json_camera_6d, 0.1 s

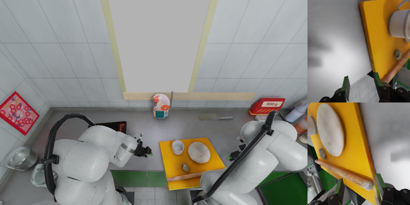R 575 428 1045, -73 50 46, 68 45 58, 66. L -38 408 1060, 63 57 53, 78 -44 -45, 52. Camera 1135, 0 -68 -73
{"right": {"position": [0.575, 0.428, 1.045], "rotation": [-0.083, -0.735, 0.673, 0.679, 0.453, 0.578], "gripper": 0.066}, "left": {"position": [-0.038, 0.408, 1.060], "rotation": [0.020, -0.698, 0.715, 0.779, -0.438, -0.450], "gripper": 0.052}}

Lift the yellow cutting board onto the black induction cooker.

{"right": {"position": [0.580, 0.446, 1.035], "rotation": [-0.091, -0.725, 0.683, 0.621, 0.495, 0.608], "gripper": 0.061}, "left": {"position": [-0.004, 0.414, 1.061], "rotation": [0.050, -0.706, 0.707, 0.714, -0.469, -0.519], "gripper": 0.052}}
